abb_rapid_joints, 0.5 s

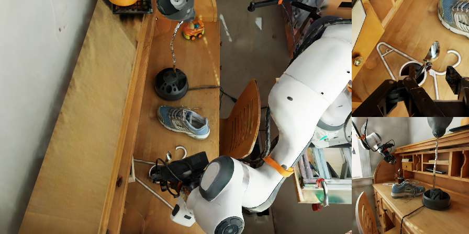R joints 8 28 32 -102 -62 108 -42, 606 244 238, 40 -56 -73, -90 -40 -18, 43. Camera 574 453 1052, 3 -44 -90, -100 -3 -2
MoveAbsJ [8.2,27.8,32.1,-102.2,-61.9,108.0,-41.7], vmax, fine, tool0;
g_MoveTo 43.2;

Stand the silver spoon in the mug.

MoveAbsJ [7.7,26.1,32.6,-103.6,-59.8,107.1,-42.5], vmax, fine, tool0;
g_MoveTo 44.2;
